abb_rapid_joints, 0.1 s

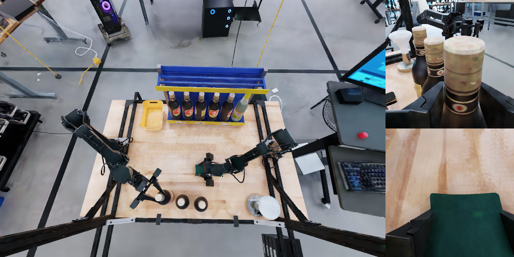R joints 22 112 42 33 18 14, -110 -25 14, 2 81 -59, 100 -1 1, 51. L joints -42 73 34 29 -11 0, -257 143 222, -52 -83 -19, -84 54 -2, 28. Camera -252 7 929, 41 1 -91, 2 -100 0
T_ROB_R: MoveAbsJ [22.3,112.1,41.6,33.4,17.9,14.3], vmax, fine, tool0;
T_ROB_R: g_MoveTo 51.0;
T_ROB_L: MoveAbsJ [-42.0,73.5,34.2,28.6,-10.5,-0.4], vmax, fine, tool0;
T_ROB_L: g_MoveTo 28.0;

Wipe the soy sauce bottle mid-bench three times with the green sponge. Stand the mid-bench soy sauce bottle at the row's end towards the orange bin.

T_ROB_R: g_MoveTo 10.7;
T_ROB_L: MoveAbsJ [-44.0,79.0,34.3,35.1,-12.2,-0.7], vmax, fine, tool0;
T_ROB_L: g_MoveTo 0.0;
